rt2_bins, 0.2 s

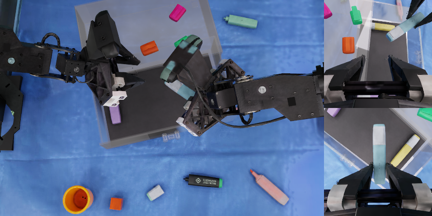R 13 -48 127, 24 30 -92, 81 -58 2, 23. L 71 78 133, 14 -75 -65, -95 -29 13, 43. Camera -166 1 782, 23 3 -97, 1 -100 -3

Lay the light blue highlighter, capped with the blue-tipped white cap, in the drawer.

0 131 126 125 129 123 100 255 142 129 128 141 117 148 78
